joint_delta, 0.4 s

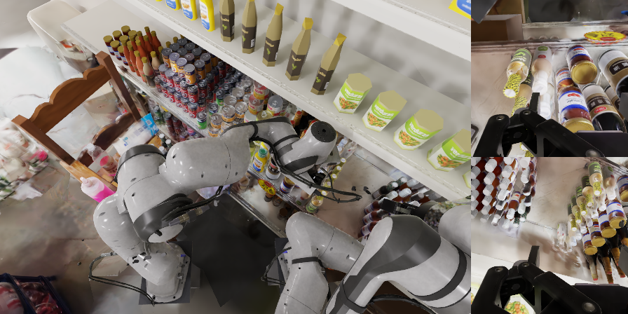R joints -33 -90 -15 -138 -11 76 -22, 39 -431 664, 42 -22 -88, 37 93 -5, 89. L joints -38 9 -28 -113 7 127 -25, 262 -271 392, 7 -9 -99, 71 70 -1, 89. Camera -127 13 1275, 48 -3 -88, -4 -100 1

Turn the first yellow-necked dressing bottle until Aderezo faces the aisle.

L505475503469488495482500
